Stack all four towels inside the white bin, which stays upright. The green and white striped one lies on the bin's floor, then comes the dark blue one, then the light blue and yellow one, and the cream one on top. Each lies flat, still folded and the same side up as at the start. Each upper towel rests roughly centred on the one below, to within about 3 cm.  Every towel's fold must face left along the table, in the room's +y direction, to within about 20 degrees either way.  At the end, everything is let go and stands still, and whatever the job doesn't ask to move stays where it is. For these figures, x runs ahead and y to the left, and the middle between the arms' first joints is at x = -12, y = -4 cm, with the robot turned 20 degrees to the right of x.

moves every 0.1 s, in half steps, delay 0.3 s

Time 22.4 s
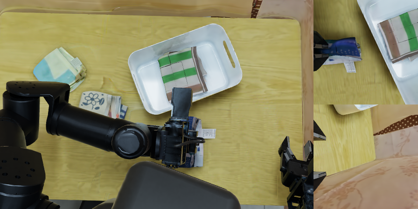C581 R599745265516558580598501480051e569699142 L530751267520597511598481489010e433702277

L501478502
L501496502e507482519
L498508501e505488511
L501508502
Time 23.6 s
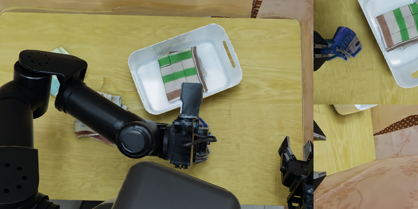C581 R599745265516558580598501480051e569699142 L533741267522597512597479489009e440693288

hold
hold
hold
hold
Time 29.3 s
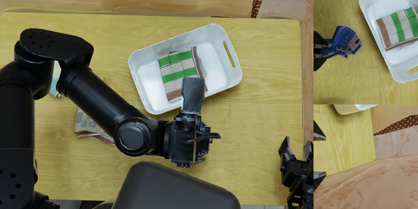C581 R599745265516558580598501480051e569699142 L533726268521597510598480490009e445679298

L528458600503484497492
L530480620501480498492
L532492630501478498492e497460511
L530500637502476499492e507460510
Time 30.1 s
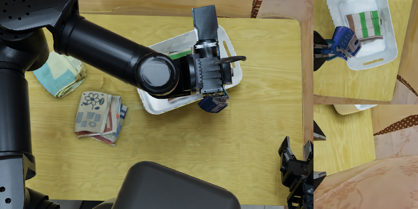C581 R599745265516558580598501480051e569699142 L543715310518597517597480512009e448661305

L516568566500490500492
L500594535499494502492
L488606518
L472610497
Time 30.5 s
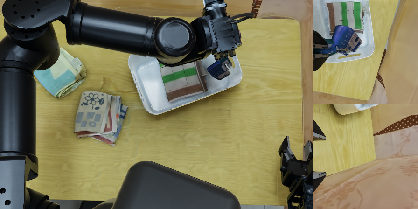C581 R599745265516558580598501480051e569699142 L548722326518597518596478520009e452663305

L459606489
L441596481
L430588478497498503492
L421578476497498505492
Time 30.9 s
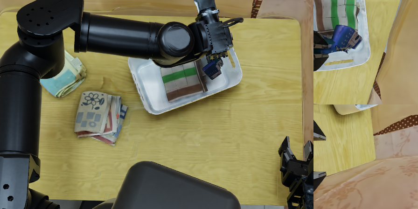C581 R599745265516558580598501480051e569699142 L544742328517597519595479521009e451669303

L418572475e440536477
L418570473497500505492e439536474
L421572470495500505492
L430564474
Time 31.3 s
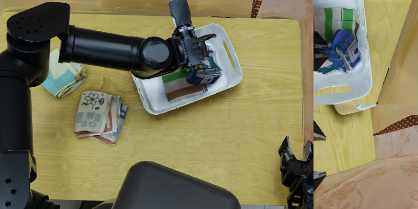C581 R599745265516558580598501480051e569699142 L529757325515597519596481522009e442675300

L433562477497500505492
L445552480
L456542483499502504492
L469528486
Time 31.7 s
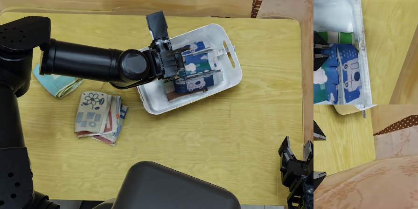C581 R599745265516558580598501480051e569699142 L515770321512598518596484523009e433680296

L482520486
L493510483
L499506482
L503504481e497514490
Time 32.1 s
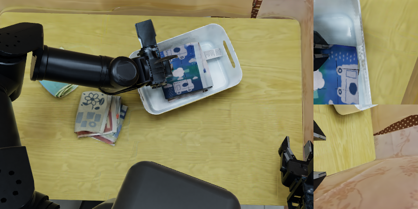C581 R599745265516558580598501480051e569699142 L510775319511598518596486522009e429681294

L503504482e497514490
L503502487
L502500491
hold
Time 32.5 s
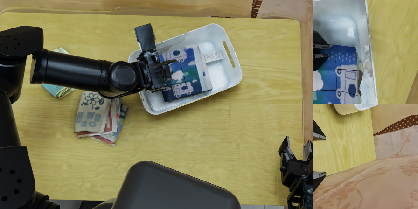C581 R599745265516558580598501480051e569699142 L510776316510598518596486522009e429683293

hold
hold
hold
hold
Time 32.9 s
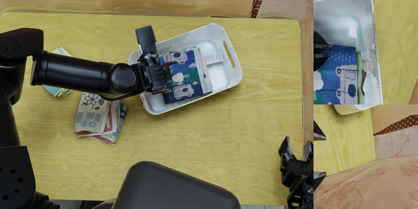C581 R599745265516558580598501480051e569699142 L510776315510598517596486522009e429683293

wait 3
L500488500498500501522
L500474500498500501522
L499440502500500500518
L497414505502498499506
L479408506503496497500
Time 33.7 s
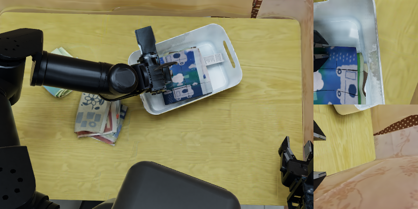C581 R599745265516558580598501480051e569699142 L509774314510598516597487522025e427682293

L459414503501494496500
L419440500501490498500e412470467
L397460502503486497500e399470451
L375488491499484498500
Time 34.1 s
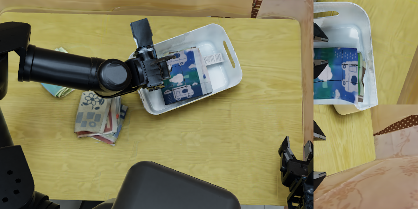C581 R599745265516558580598501480051e569699142 L504758314510598516596486525030e418676291

L373496490499484498500
L369506491499484498500
L369516491499484498500
L368530489500484500500
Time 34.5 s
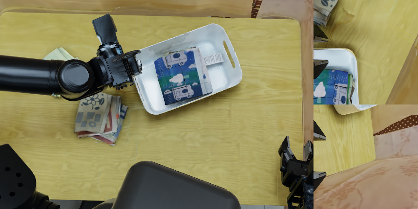C581 R599745265516558580598501480051e569699142 L482753314510598520592484535030e400668282

L368538487500484500500
L368542487498484501500
L364542490498482501500
L366542490500482500500
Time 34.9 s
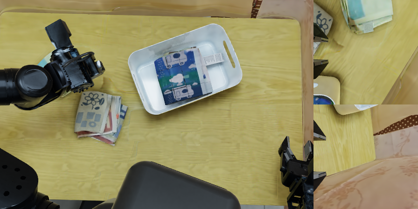C581 R599745265516558580598501480051e569699142 L457757313511597522588480544030e387657270

L366542488500482500500
L378538488498484501500
L392534491498486501500
L426524494498492501500
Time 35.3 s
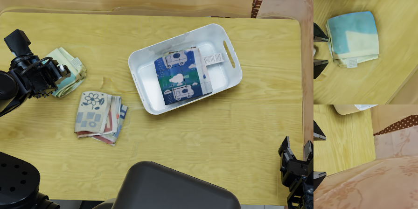C581 R599745265516558580598501480051e569699142 L432765312510597524581478554030e381650262

L448516494498494501500
L479508498e502492506
L489504497e502494508
L497502497
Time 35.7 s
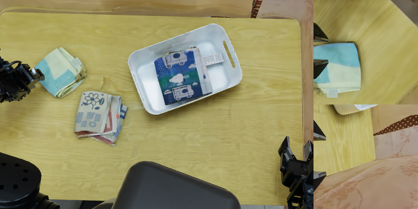C581 R599745265516558580598501480051e569699142 L416769311508597524578479559030e380646259

L499504496
L500500500
hold
L501510502
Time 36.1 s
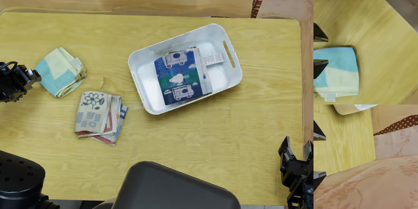C581 R599745265516558580598501480051e569699142 L415770311508597523577479560030e380646260

L501522504500498500500
L503546503500496500500
L507564502500494500500
L507562502
L505550503
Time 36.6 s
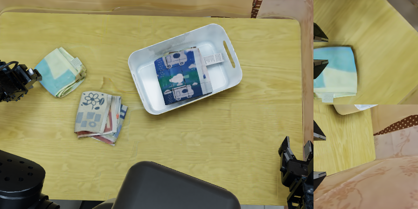C581 R599745265516558580598501480051e569699142 L415774312508597525576478561030e381649262

L501532504
L500522500
L500514500
L501510498
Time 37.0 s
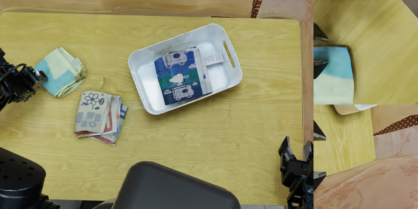C581 R599745265516558580598501480051e569699142 L416784313507597525575479562030e383657265

L501508496
L503508495
L503506495
L502506493
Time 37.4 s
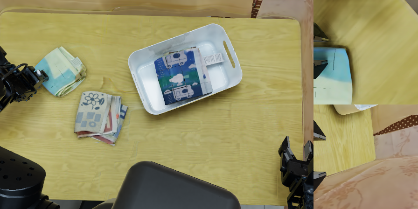C581 R599745265516558580598501480051e569699142 L416785314507597525575478562030e384658265

L502506493
L503508495
L503508495498500501470
L502506493498500501470
L500506492498500501480
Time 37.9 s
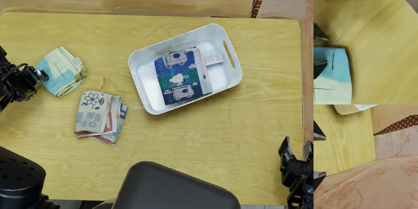C581 R599745265516558580598501480051e569699142 L416786315507597525575478562030e384659266

L496504487496500501491
L498504486496500501492
L499504488496500501492
L499490490
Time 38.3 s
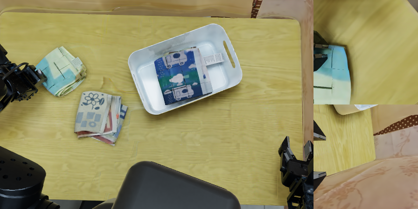C581 R599745265516558580598501480051e569699142 L416785315507596526575478562010e384659266

L499478490
L508450500
L514430513
L527418530
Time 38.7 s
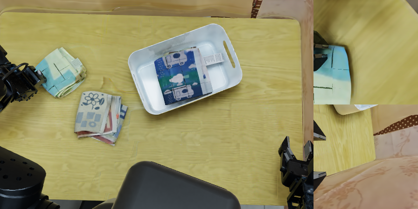C581 R599745265516558580598501480051e569699142 L416784313507597524575480563010e383657265

L534416534
L542414538
L542414538
L542414538
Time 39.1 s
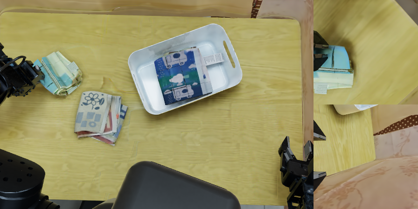C581 R599745265516558580598501480051e569699142 L420770316506597523575481563010e381650262

L540412539
L534410532
L526410528
L518432520
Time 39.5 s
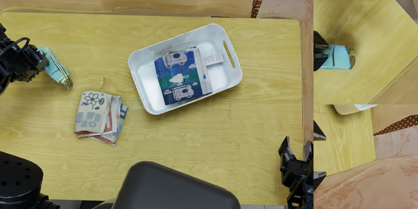C581 R599745265516558580598501480051e569699142 L427754322506597522575481563010e380644261

L511454516e499474496
L505478505e502482499
L500496500
L502506499
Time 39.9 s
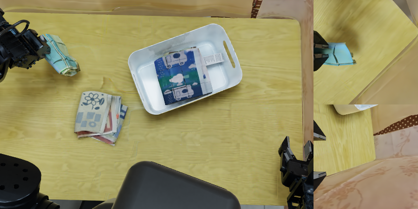C581 R599745265516558580598501480051e569699142 L431740326507597524575479563010e380640259

L501506502
L500500500
L500500500
hold
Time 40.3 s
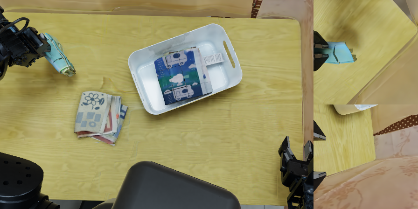C581 R599745265516558580598501480051e569699142 L431740326507597523575479563010e380639259

hold
hold
hold
hold
